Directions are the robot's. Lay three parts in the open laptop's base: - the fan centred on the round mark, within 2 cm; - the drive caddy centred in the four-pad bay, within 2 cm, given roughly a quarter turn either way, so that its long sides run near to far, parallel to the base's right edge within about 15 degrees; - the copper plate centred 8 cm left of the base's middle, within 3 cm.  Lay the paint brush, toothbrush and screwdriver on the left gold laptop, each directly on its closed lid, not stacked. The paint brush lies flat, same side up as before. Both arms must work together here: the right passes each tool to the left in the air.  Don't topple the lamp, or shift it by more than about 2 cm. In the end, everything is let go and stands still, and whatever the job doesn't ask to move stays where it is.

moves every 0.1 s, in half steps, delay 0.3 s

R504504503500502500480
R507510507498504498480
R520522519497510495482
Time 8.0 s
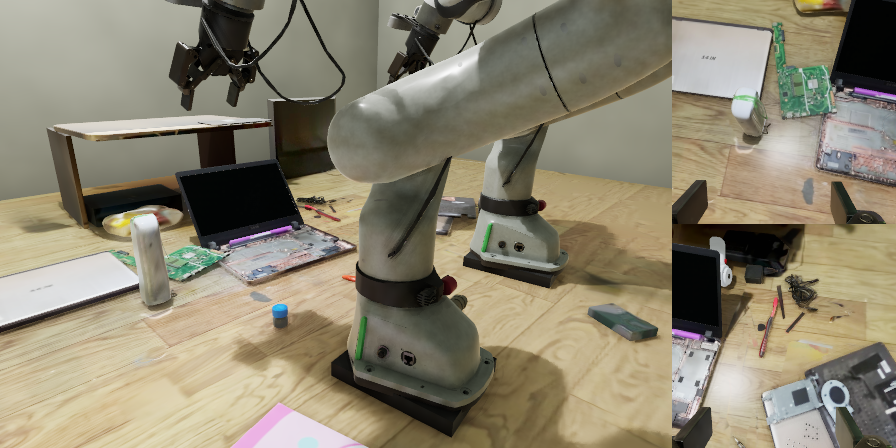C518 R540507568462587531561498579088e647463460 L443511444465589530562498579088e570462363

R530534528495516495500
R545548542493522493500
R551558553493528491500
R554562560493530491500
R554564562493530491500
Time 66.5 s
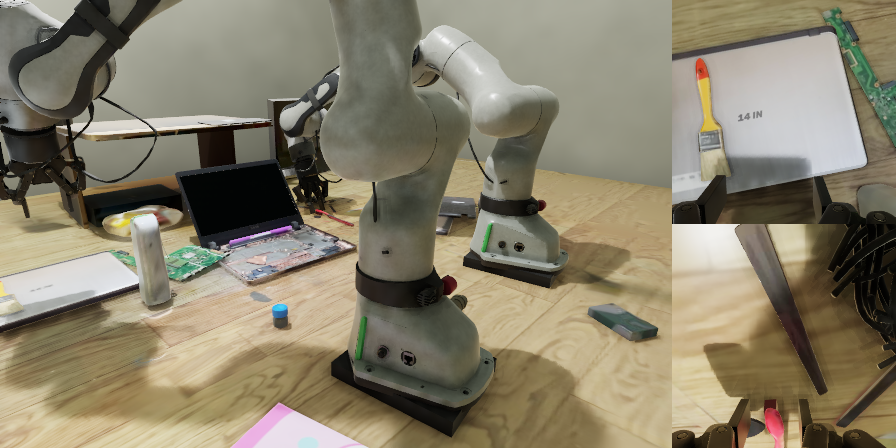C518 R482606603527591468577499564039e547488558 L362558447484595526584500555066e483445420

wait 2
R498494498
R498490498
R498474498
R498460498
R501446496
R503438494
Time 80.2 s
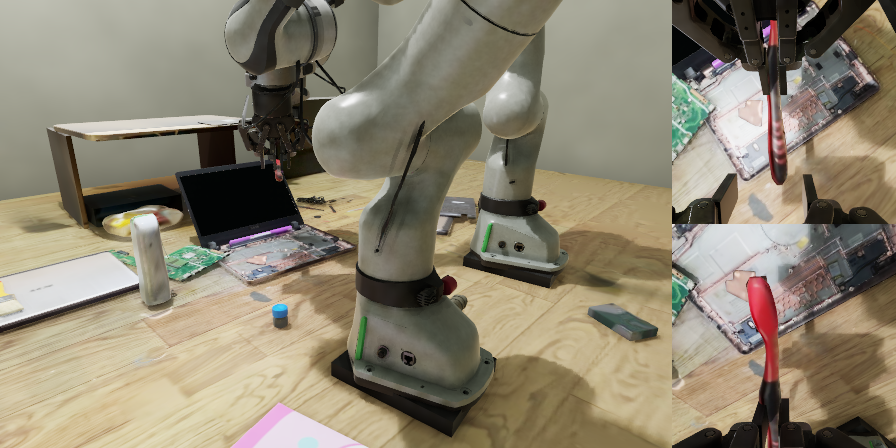C518 R465548499506591458599500514011e571439511 L466542479496595531600501510050e539442368

L500516518499494496500
L500516518499496496500
R504502503 L500514518
L500512516
R504502499 L498510516
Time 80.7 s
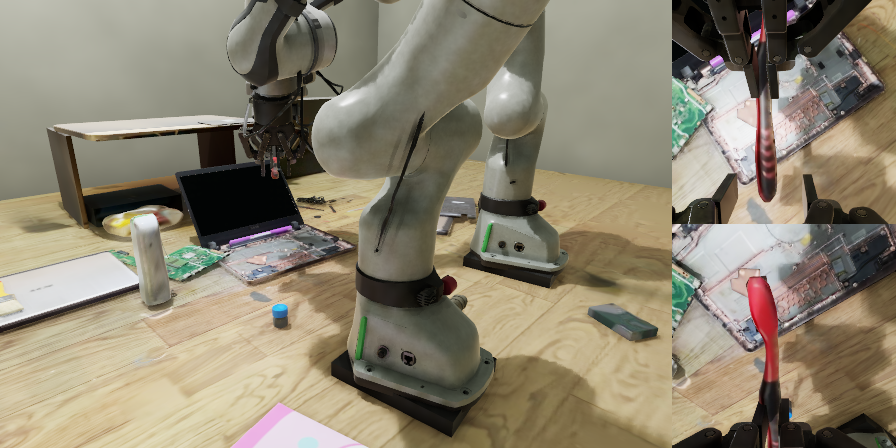C518 R463547499505591459599500512011e571439511 L466546480496595531599501510050e537440371

R503502496 L498506514
L498504514
L500502512
L500500512
L500500512500496498460
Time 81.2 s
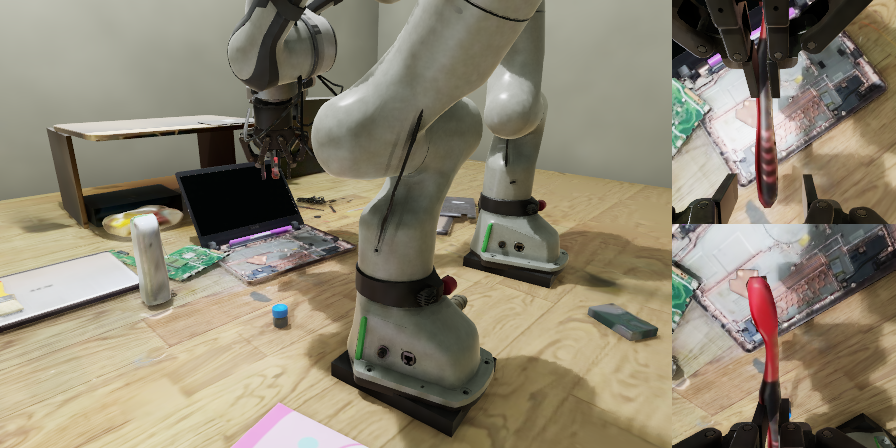C518 R463547499505591458599500512011e571439511 L466548481496595531599501510050e535439372

L500500512500496498460
L498500512500496498460
L499500510500496498469
L497498508500498498486
R496500499 L497498506498498498489
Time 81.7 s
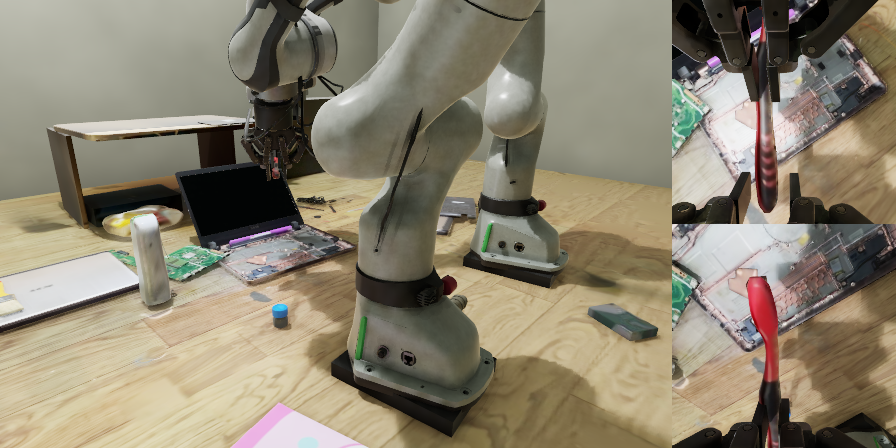C518 R464547499506591458599499512011e571439511 L466548481496595531599501511023e535439373

R496498499 L497496506500500498489
R496498497 L497496504500500498489
R496498497 L500496502
R499500496
R499500496
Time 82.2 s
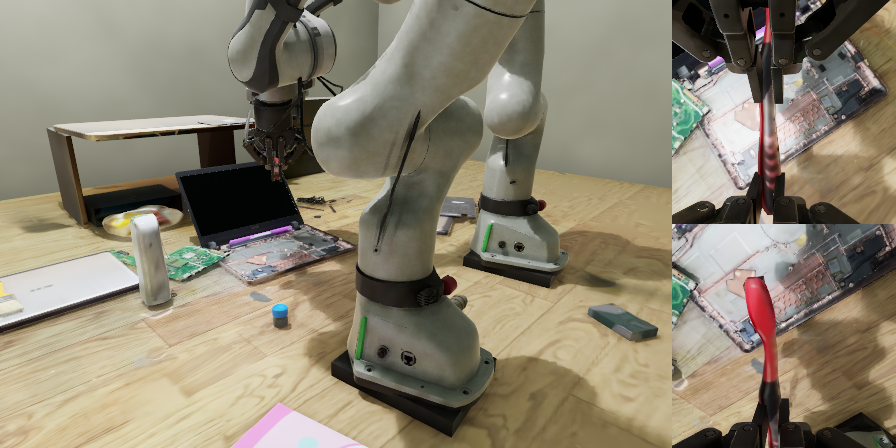C518 R464547499506591458599499512011e571439511 L466549482496595531599500512012e534439373

R499502496
R499502496
R501502496
R501502496
R501502496
hold
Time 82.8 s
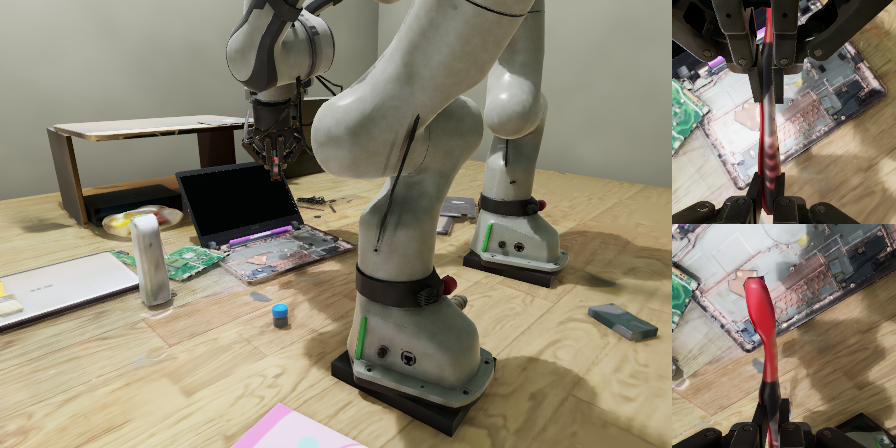C518 R463547499506591458599499512011e571439511 L466549482497595531599499512012e533439374

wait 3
R501502496500500500534
R501502496500500500534
R501502496500500500534
R499502504500502500522
R500502512500504500511 L497504494
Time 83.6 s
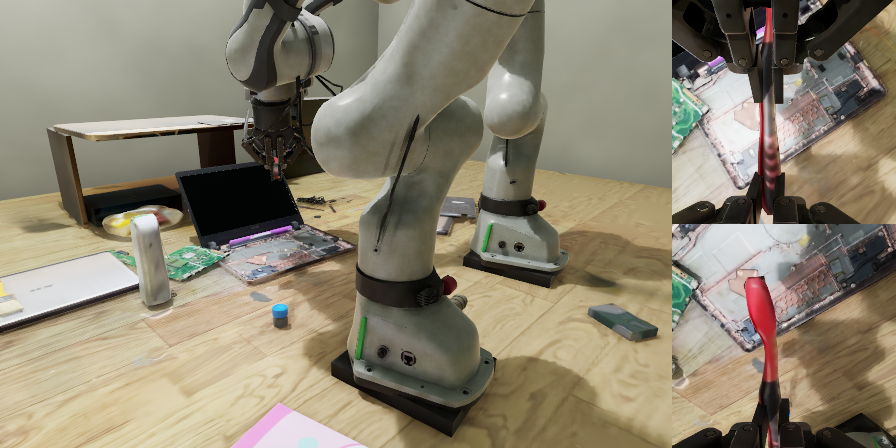C518 R463547499506591458599500513017e571439511 L466548482497595531599499512012e533439374

R500502514 L497504494
R500502512 L497504494
R501502510 L497504494
R501500506 L497502494
L497502494
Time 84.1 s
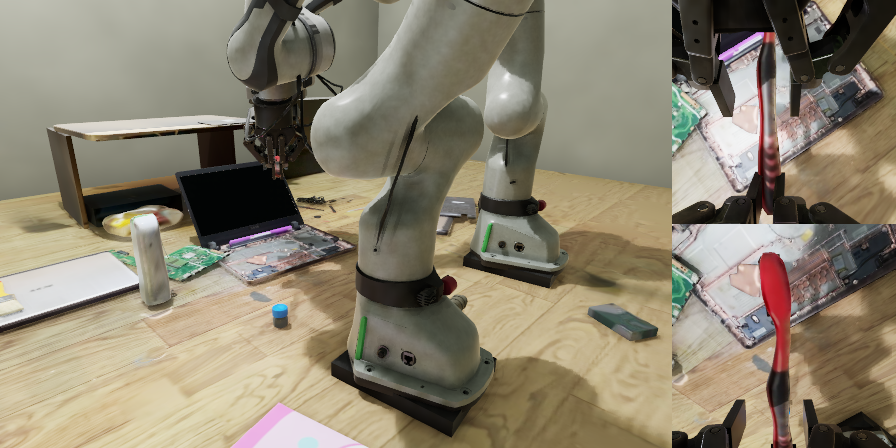C518 R463547498506591458599500513045e571439511 L466548483498595531599499511012e533439374

L497502494
L499502496
R502494502 L497504490
R501486506 L494506485
R506476513500498500500 L482510471
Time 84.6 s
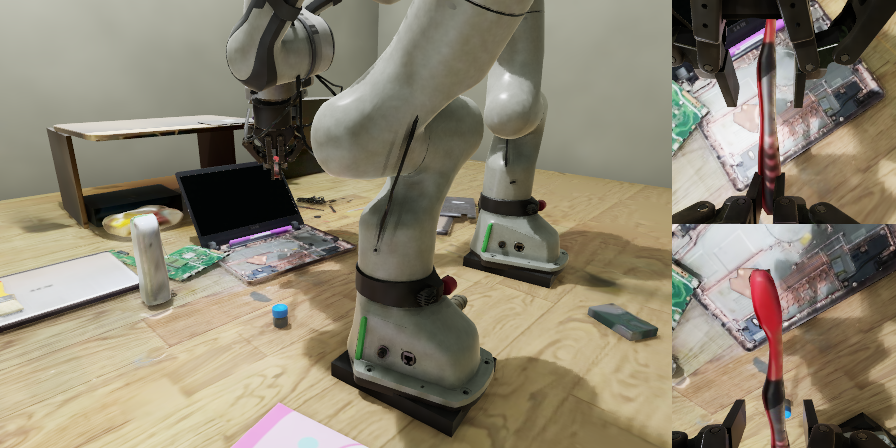C518 R463547499505590458599500512045e571439511 L466548483497595531599499512012e533438374

R511466522500494500500 L471512460500500502490
R528470528500484498500 L452518453500500502490
R548478535500476498500 L438522451499498504490
R568498537502466498500 L425522459499496504490
R581514541504460501500 L414522466499496506490
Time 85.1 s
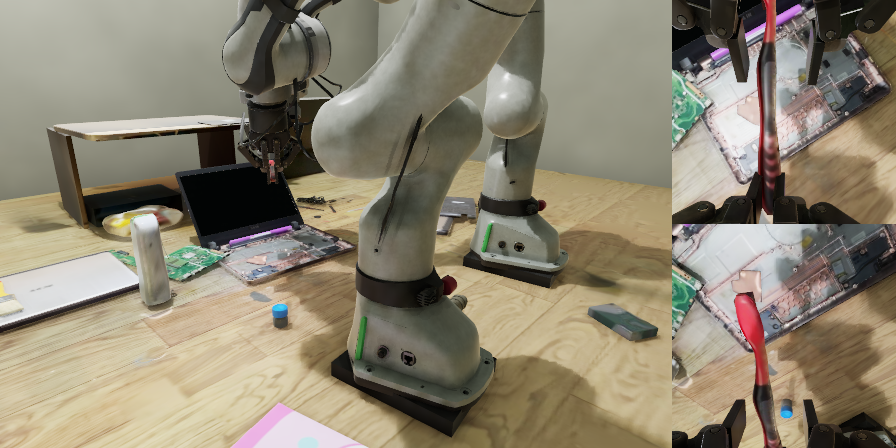C518 R463546500505590457599500512045e571439511 L463550479498595531599498514012e533438374

R593530543506456499500 L407514471497496506490
R603538544508454499500 L402504477495494505490
R607538545508454497500 L396490480495494505490
R607536545508452497500 L394480481495494505490
R607534545508452499500 L392478479495496505490
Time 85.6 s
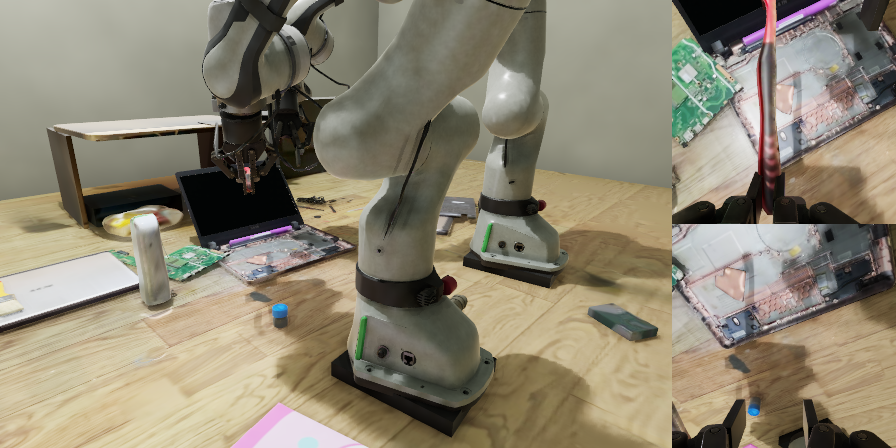C518 R471547506512589456595502530045e572439512 L451553472496595532598497521012e531437377

R605534545508452499500 L394476475494496503490
R607534547508452499500 L399478474494496503490
R607532547508452499500 L399476474492496503490
R605532547508452499500 L401480474492496501490
R602532548508452499500 L399484472492496501490
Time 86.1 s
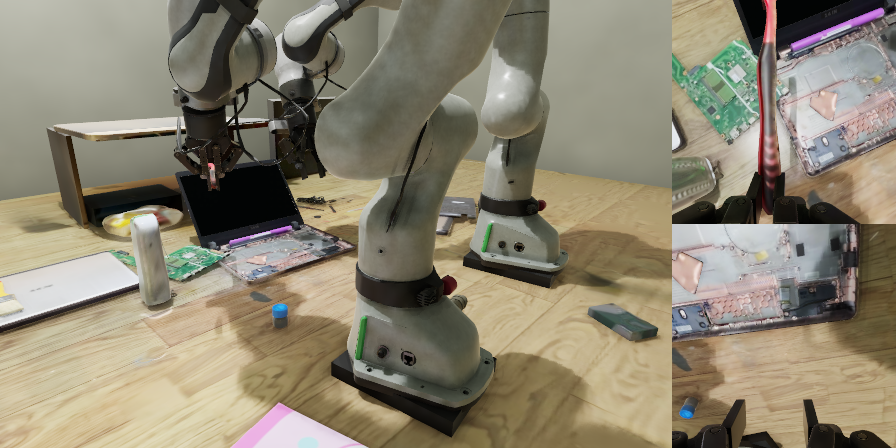C518 R486556512523589461584502554045e575438512 L433550468492594533596498528012e525435383

R600534548508454499500 L399490472494496501490
R598536550508454501500 L397496474494494501490
R598536552508452501500 L398500476496494499490
R598536552508452503500 L400500480496494499490
R598534552508452503500 L398502480496494499490
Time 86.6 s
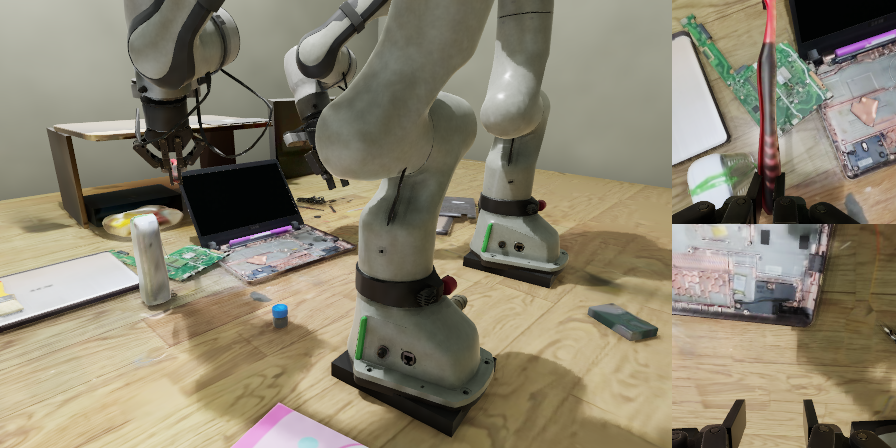C518 R502564517532589468567502575045e577437511 L416546463489594531594499535012e518434389

R598534550510452503500 L397502482496494499490
R598532550510452501500 L397502482496494499490
R598532550508452501500 L396500480496494499490
R598532550508452501500 L396500480496494499490
R596532551508450503500 L394500479496494499490
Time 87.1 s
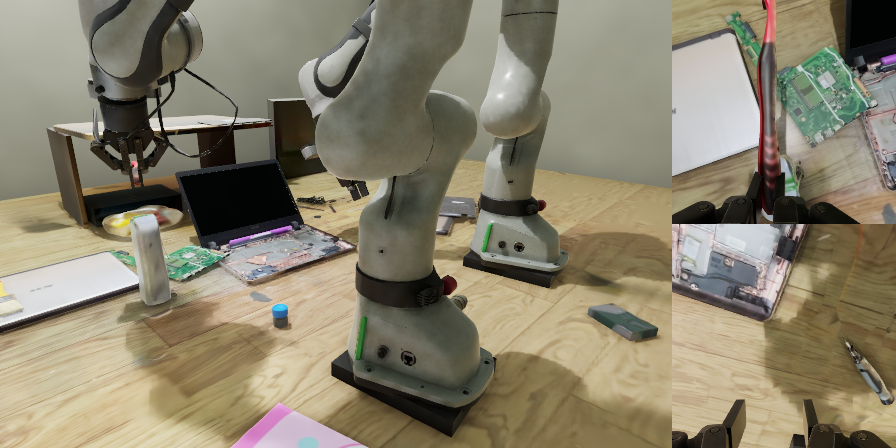C518 R517572524538590478545503589045e580436509 L399546458487595530591499542012e509434398

R596532551508450503500 L394500479496494499490
R596532551506450503500 L394502479496494499490
R596530551506452501500 L394502479496494499490
R594530551506452501500 L394502479498494500490
R588528548506454501500 L401512482498494500490
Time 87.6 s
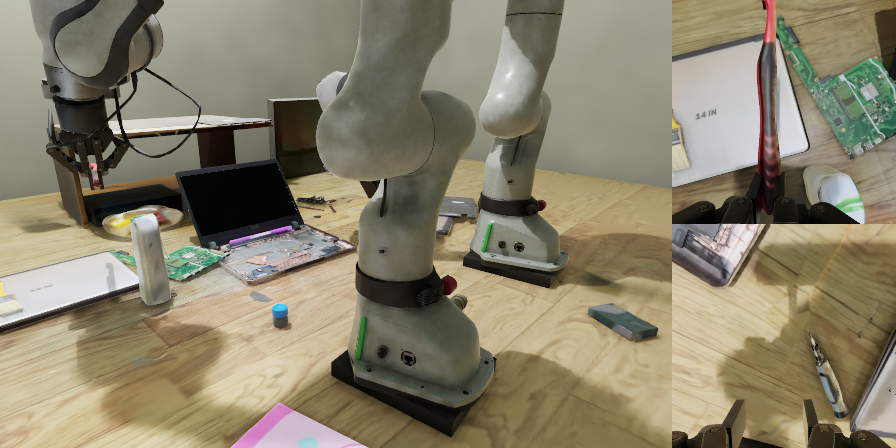C518 R531580530542590489520503598045e583435508 L382546453485595528587499549012e499436407

R581524543506456501500 L407520483496494499490
R564514535506464501500 L425542488496494499490
R551506529506472503500 L440558494496494499490
R533498525506480503500 L454576498498494500490
R523492523506484503500 L460584501498494502490
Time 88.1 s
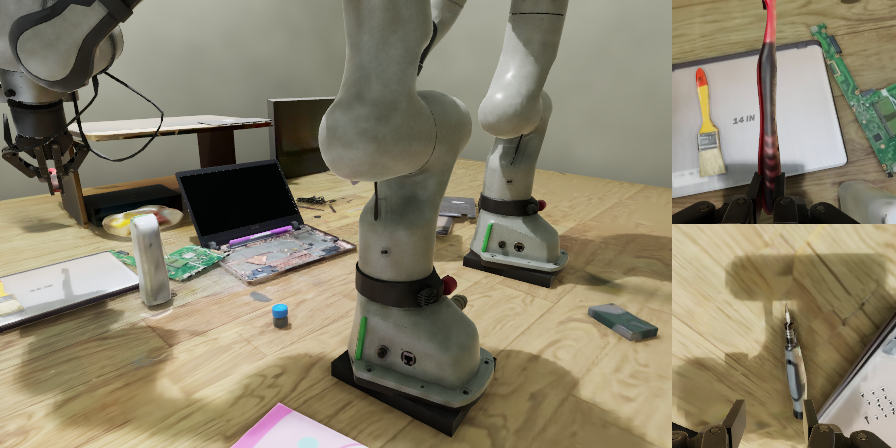C518 R545588537543590499496502600045e586435507 L365548449483595527583499556012e488441416

R517490521506488501500 L462590499498494502490
R515490520506488501500 L464590499497494504490
R515490520506488501500 L464588499497494504490
R516490518506490501500 L464588499497494504490
R514492514504492501500 L464588499499494504490
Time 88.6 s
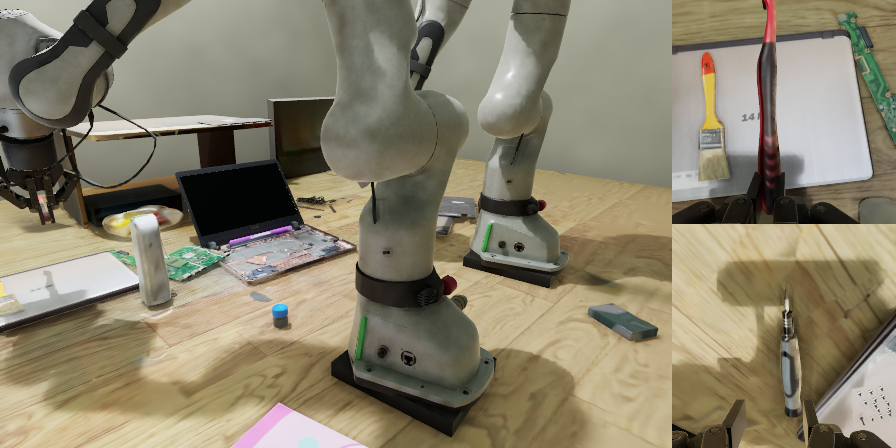C518 R549590538542591502490502600045e587434506 L360563447483595525579498562012e479448422

R509492509502494500500 L462588499499494504490
R505496505 L464586499499494504490
L466580499497496504490
L469558502
L473546504
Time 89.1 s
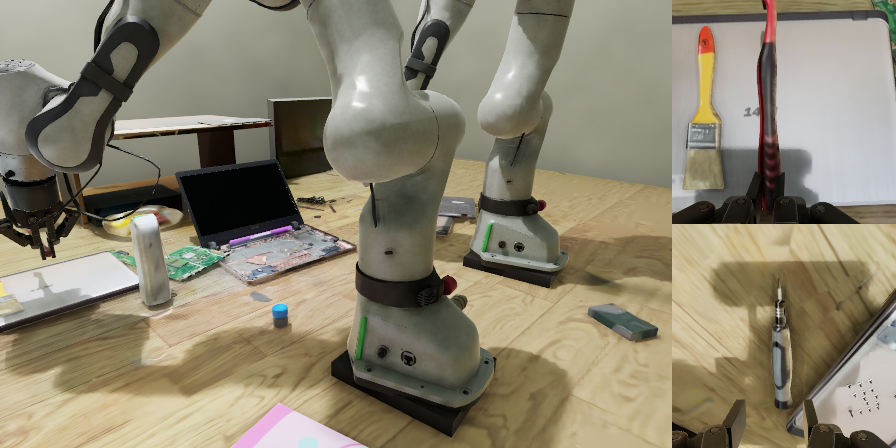C518 R550588540542591506486500599045e589434505 L357581446481595524574498567012e471456427

L475536505499502506490
L477532505
L481522504
L483520504
L483516504
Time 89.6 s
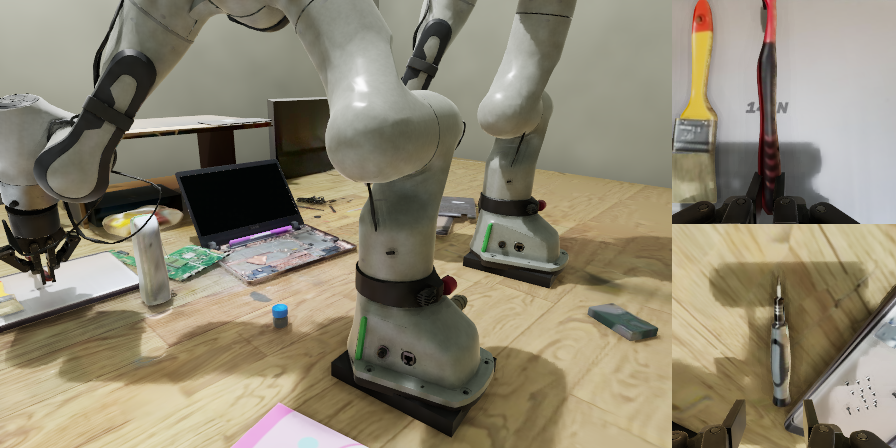C518 R551588540542591506485500599045e590434504 L354592446481596522571498570012e465463429

L485516504
R496502499 L485512504
R496502499 L485514504
R496502499 L485514504
R496502499 L485512504
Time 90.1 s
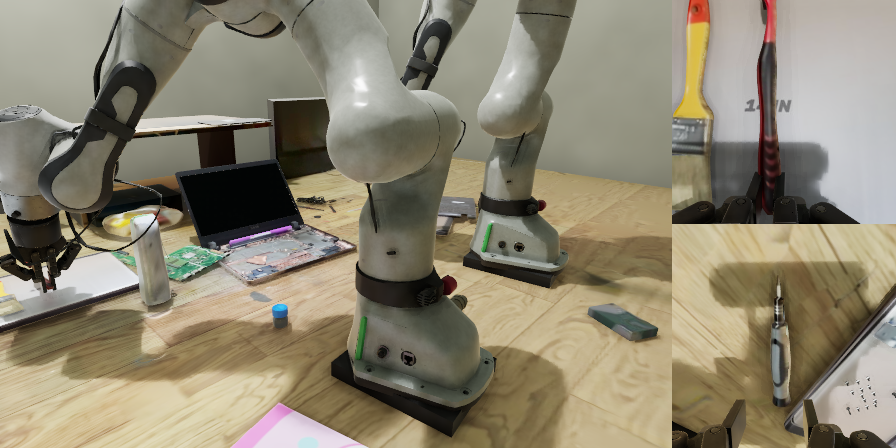C518 R551588540542591506485500599045e590434504 L354596445480595522571498570012e463465430

R496502499 L485512504
L485508504
L485506506
L485502506
L485502504
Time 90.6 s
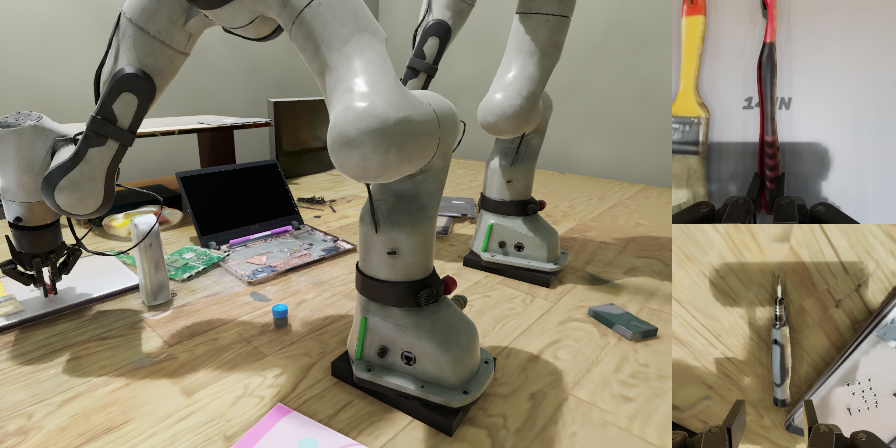C518 R551588540542591506485500599045e590434504 L354599445480595522571498570012e462466430

L485500504
L487500504
L489500505
L494502503
L496502501
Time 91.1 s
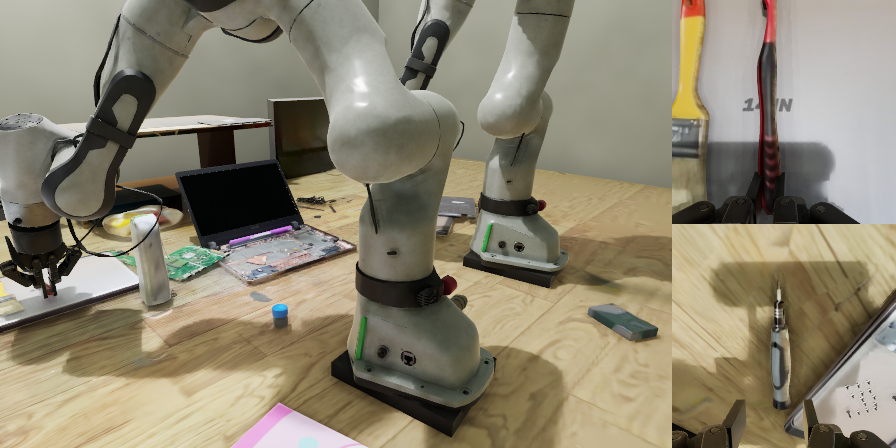C518 R550588540542591506485500599045e589434505 L353599446480595522572499570012e462467430

hold
hold
hold
hold
hold
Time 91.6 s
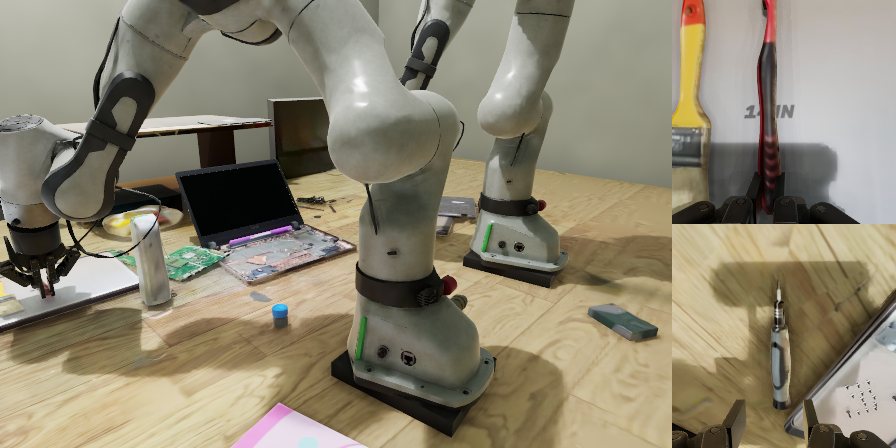C518 R550588540542591506485500599045e589434505 L352600446479595522573500569012e461468430

R502506500 L502498500500500498533
R500512500 L502498500500500498533
R498530502 L502492500500500498533
R494548503 L502484500500500498520
R492562503 L504464499500500498506
R492568501 L504444499
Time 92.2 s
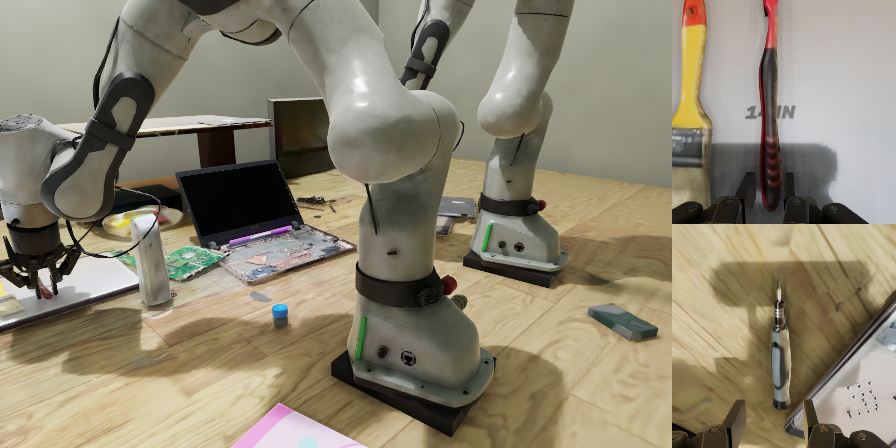C518 R550589540542590506485501599045e588434506 L352599446479595522573500569031e461467430

R490562501 L508420497
R490554501 L515402496499504496500
R490542501 L519394495497506495500
R492534501 L525394493497506494500
R494528501 L529398492497508494500
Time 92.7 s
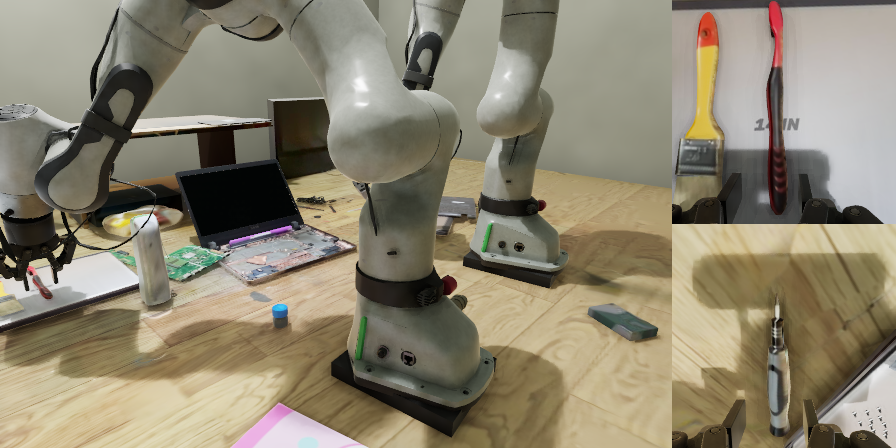C518 R550598540542590506484501599045e581436513 L349593447477594524573500568045e463465429

R494522501 L532402490495508493500
R494520501 L532404488495508493500
R494518501 L534406488493508493500
R494516501 L532406490493508493500
R494514499 L530412490495506495500
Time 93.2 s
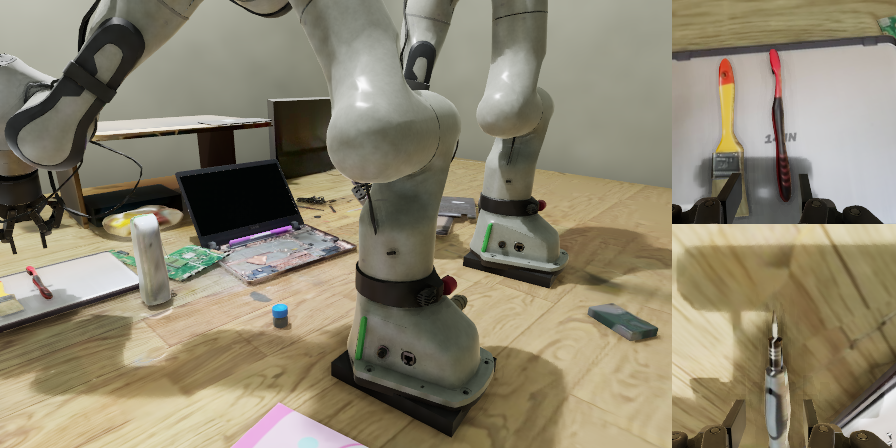C518 R550603540543590505485502599045e576439518 L348574447478594527578500563045e469457425

R494510499 L525432491495504495500
R494510499 L525444491493502495500
R494508499 L526454489493502493500
R494508499 L523460491493502493500
R496506499 L521470491493500493500
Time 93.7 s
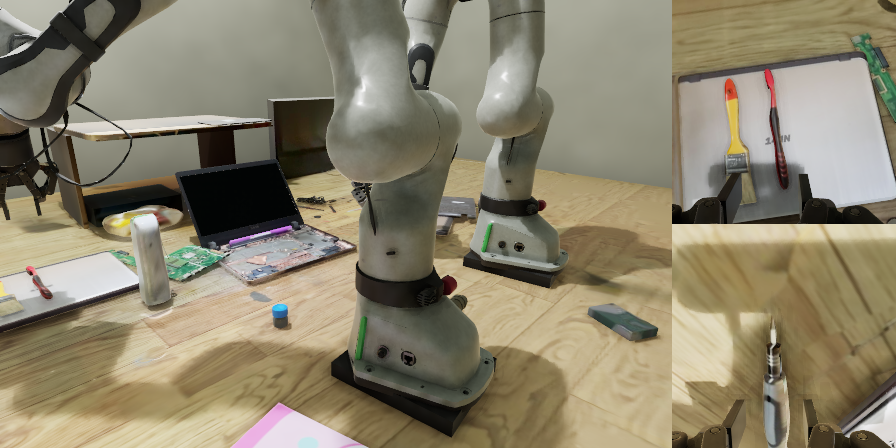C518 R550604540543590505485502599045e574439520 L349557447480594528581500558045e474451421

R498504500 L524474489493500495500
L526478489493500495500
L527478492493500495500
L530480490493500495500
L532482490493500493500
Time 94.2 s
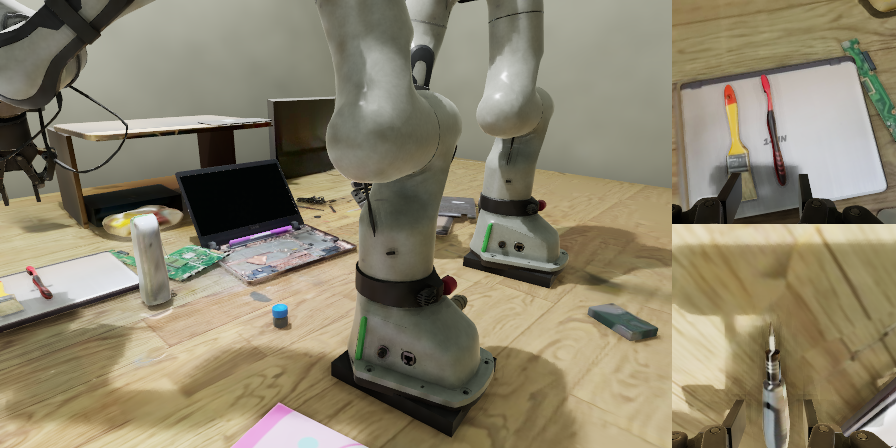C518 R549605540542590506485501599045e574440520 L350551448481594529583500556045e477449419

L536484491493500493500
L534488488491498493500
L532490488491498495500
L532492488493498495500
L532496488493496495500
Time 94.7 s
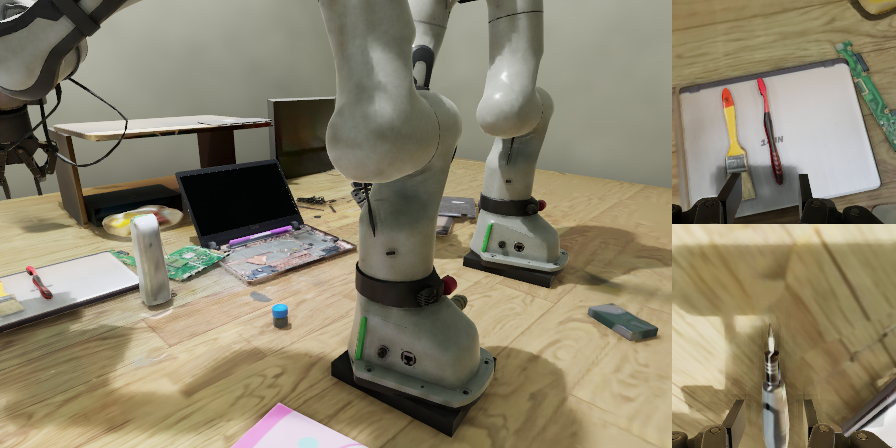C518 R549605540542590506485500599045e573440520 L351548449482594530584500554045e478448419

L530498486493496495500
L530498484493496495500
L530498484493496495500
L530498484493496495500
L526498487495498495500
L519498493
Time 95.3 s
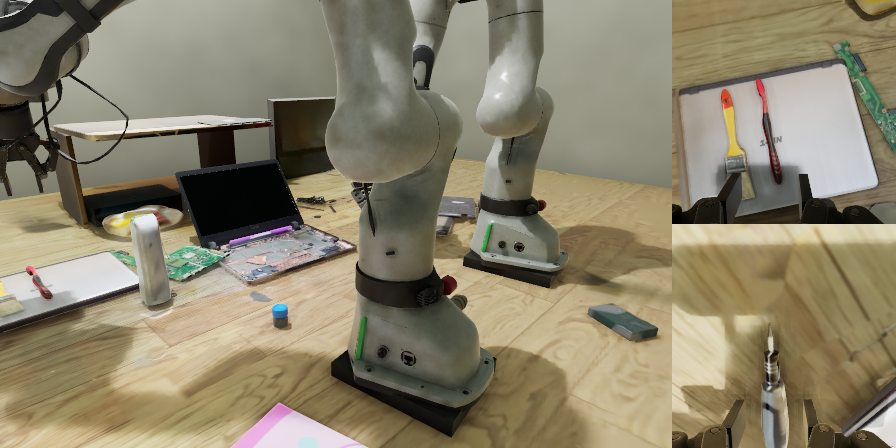C518 R549605541542590506485500599045e573440520 L352547449482594529584500554045e479447419

L511498495
hold
hold
L496502501
L496502501
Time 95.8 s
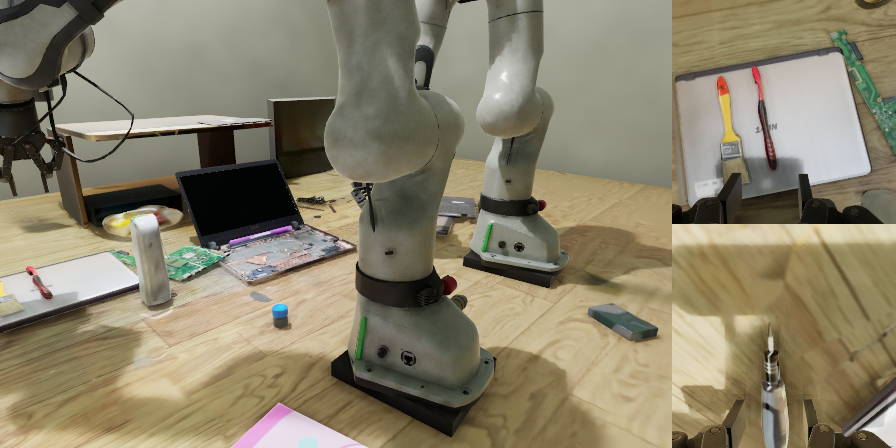C518 R549605541542590506485500599045e573440520 L356547447483595526584500555045e481445418

L496502501
L496502501
L496502501
L494502501
L494502501
L494502501
L494502501
L494502501
L494502501
L494502501
L494500501
L496500501
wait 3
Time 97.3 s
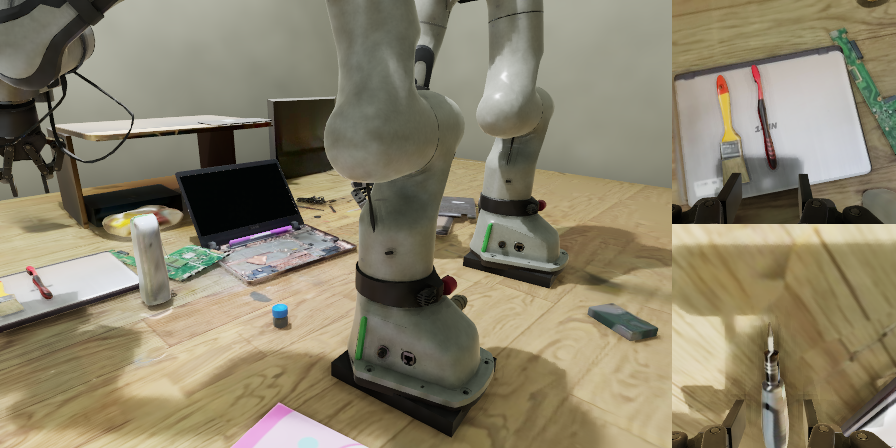C518 R549605541542590506485500599045e573440520 L356547447483595526584500555045e481446418

hold
R500500500502500500460
R500500500502500500460
R500500498502502500460
R500500498500502500472
R500500498500502500484
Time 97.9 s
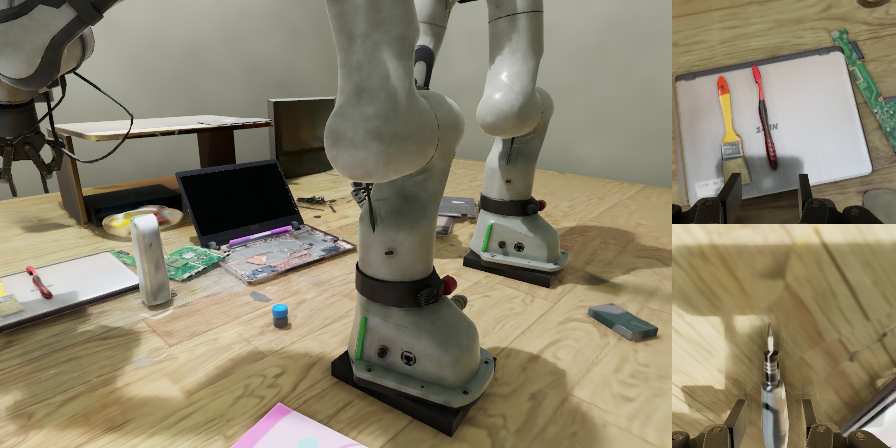C518 R549605541542590506485500599036e573440520 L355547447483595526584500555045e481446418

R500500498500502500484
R500500498500502500484
hold
hold
hold
hold
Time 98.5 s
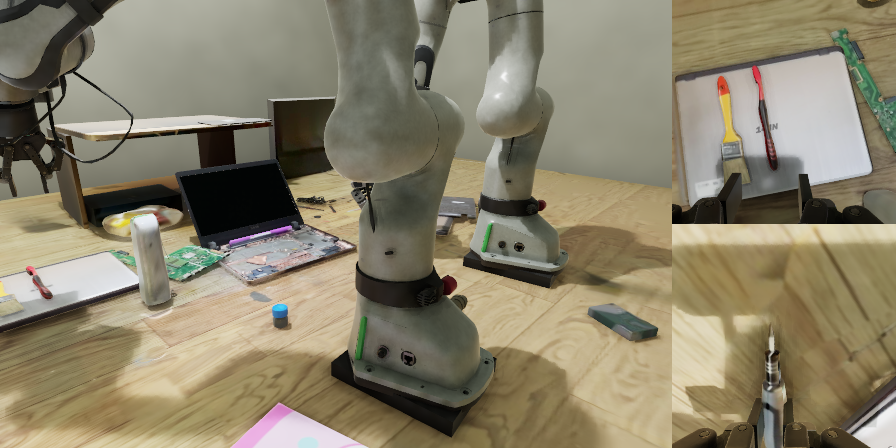C518 R549605541542590506485500599017e574440520 L355547447483595526584500555045e481446418

R500496498
R500494498
R500480498
R500468498
R500448498
R503428496
R505422495
R507424495
R509440491
R512456489
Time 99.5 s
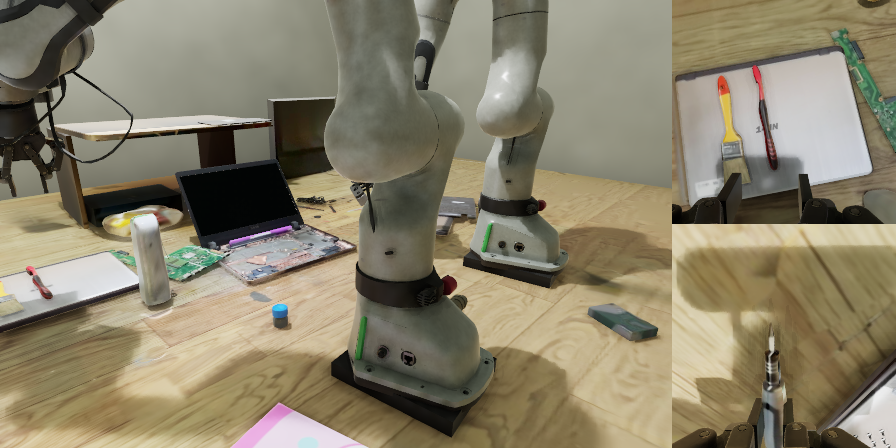C518 R548600541542590506488499599017e577438517 L355547447483595526584500555045e481446418

R510470485
R508480485496496499490
R506486483496496499490
R504488484494496499490
R502488484494496499490
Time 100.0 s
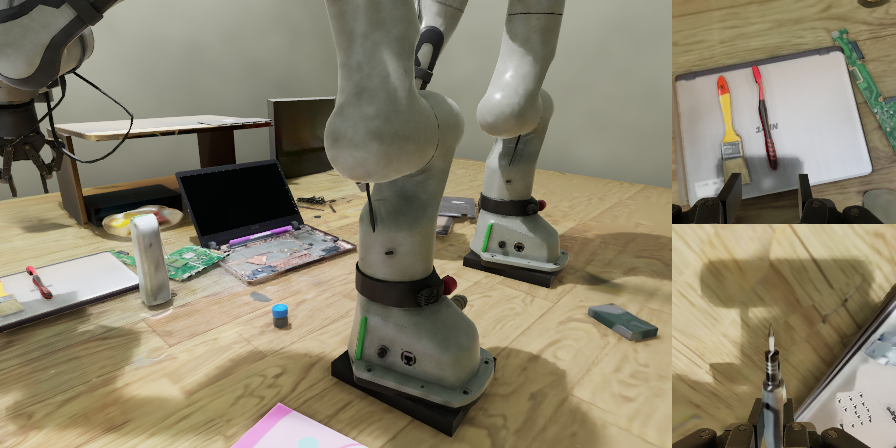C518 R549592542542591507488498599017e585435509 L355547447483595526584500555045e481446418

R502488484494496499490
R502488484494496499490
R502490488
R503492492
R503494496
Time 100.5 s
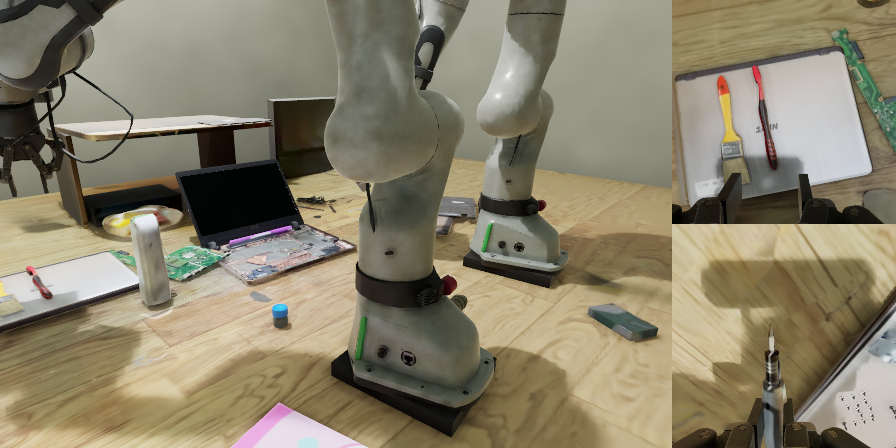C518 R549592542542591506487499599017e585435508 L355547447483595526584500555045e481446418

hold
hold
hold
hold
hold
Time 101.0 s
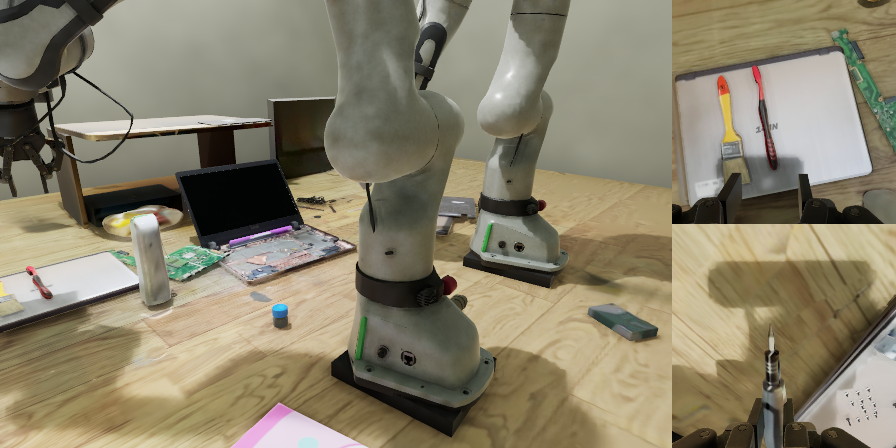C518 R549590540542591506486500599017e587434507 L355547447483595526584500555045e481446418

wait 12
R492500497500504500490 L508500501500500500508
R487496494500506500490 L514498504500500500508
R471488488500514500490 L535496509500504500507
R456478482502522498490 L553494513
R437468473502530498490 L574492518500508500500
R424464467504536499490 L590490520498510502500
R418462465502540498490 L596488519495512503500
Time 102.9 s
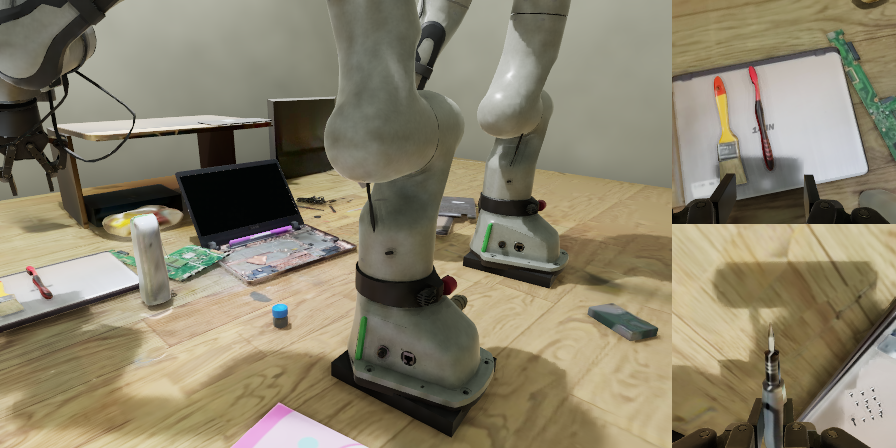C518 R548589539542591503490501599017e587434506 L357547448484595527584499554052e482445417

R418464465502540498490 L601488518495512505500
R418466465503542496490 L601488518495512505500
R420468465503542496490 L599490516495512505500
R418468465503544496490 L597490515495512505500
R418468465503544496490 L595490517495512505500
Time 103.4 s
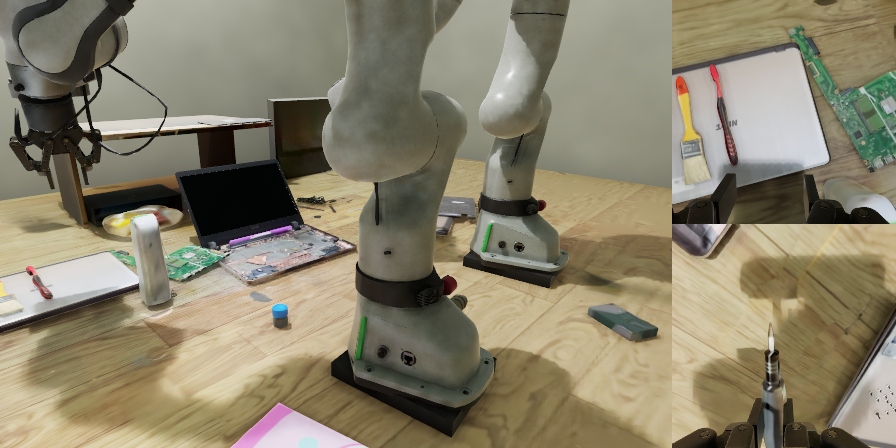C518 R535582533541591494512501599017e586435506 L373545454487595529587497549052e492439412

R418466465503544496490 L595490517497512506500
R418466467503542496490 L594490519497512506500
R418466467503542496490 L593490517497510506500
R418466467503544496490 L593488517497510506500
R418466467501544496490 L590488518497510506500
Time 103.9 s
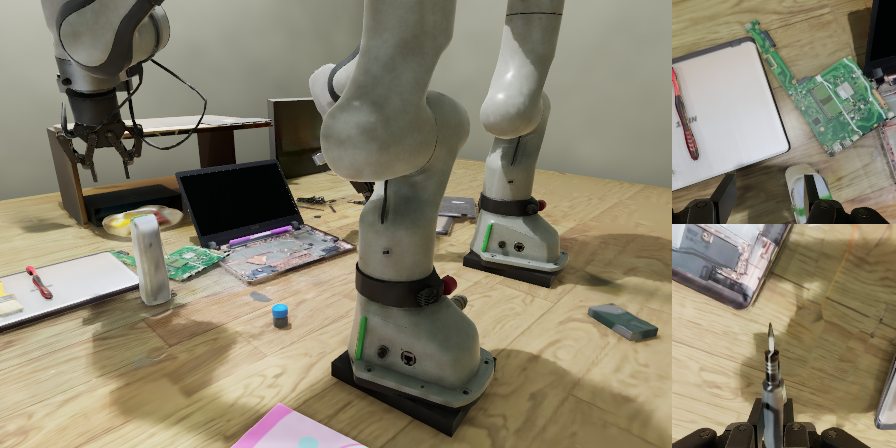C518 R521575525538591483538501593017e583435507 L391543459490595530591497542052e504435404

R420464467501544496490 L590486518497512506500
R420464467501544496490 L590486520497512508500
R418464467503544496490 L590488520497512508500
R418464467503544496490 L590488520499510506500
R418464467503544496490 L590488520499510506500
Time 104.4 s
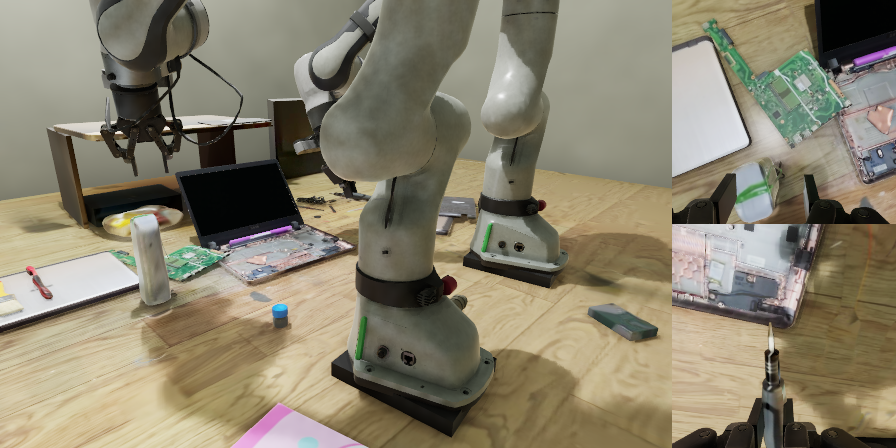C518 R507568518532591474560502580017e580436508 L408541463492595530593496536052e515434396

R418464467501544496490 L588486518499510506500
R417466469501544496490 L588486518499512506500
R417466469501544494490 L590484518499512506500
R417466469501544494490 L592484519499512506500
R417464469501544494490 L592484519497512504500
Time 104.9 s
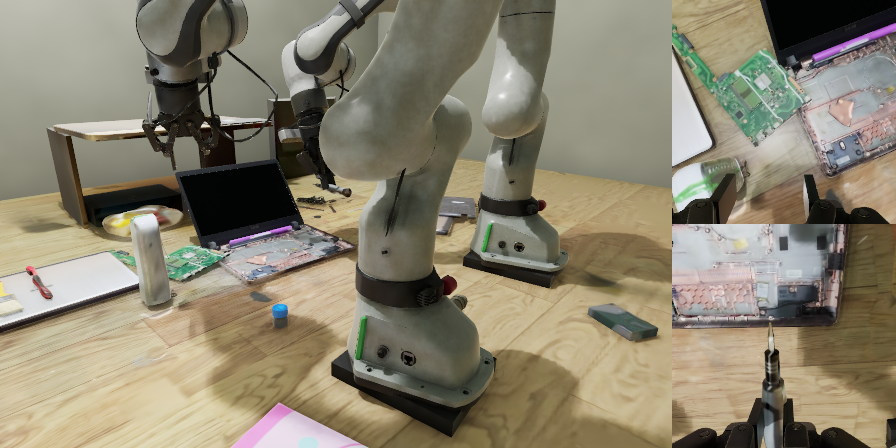C518 R493561510524591466579502561017e578437509 L425540469494595530596497529052e525434388

R416464468501544496490 L592484519497512504500
R415464470501544496490 L592484519499512504500
R413466470502544498490 L590484518499512504500
R417470474502542498490 L590484518499512504500
R420474477502540498490 L592482521499510504500
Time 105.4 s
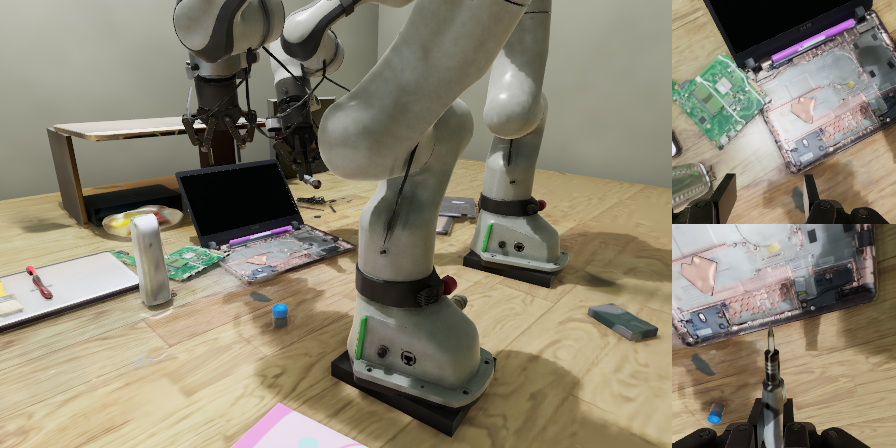C518 R479553503516590460592501539017e575438509 L443538473496595531597497522052e534437380

R435482485502532498490 L584488522501510504500
R449488491502526498490 L578494523501510504500
R464496499502518500490 L558510522502508502500
R473502502502512500490 L541524522
R479504505502510500490 L521534523
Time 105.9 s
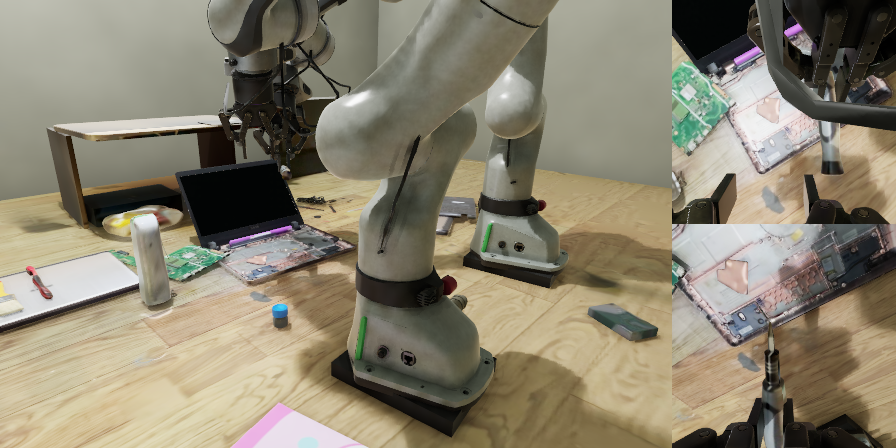C518 R468547497508590458598500518017e573438509 L459536478497595530599499515052e541440373

R481504505502508500490 L509538525
R481504505502508500490 L502534527
R481502505502508500490 L500530528
R483502504502506500490 L498526530
R490502503 L498522530
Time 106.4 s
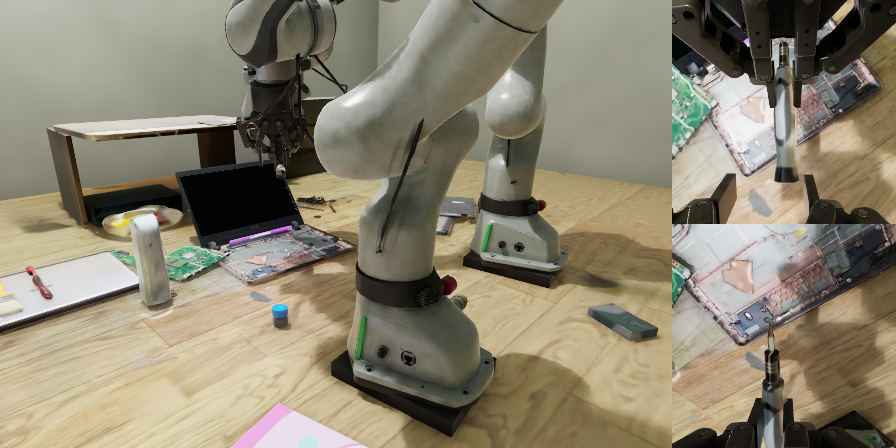C518 R466547497506590458599500515017e572438509 L466541479496596529599500512052e541441371

R494502503 L498518528
L498518526
L500518526
R501500504 L501516524
R503500505 L501514524
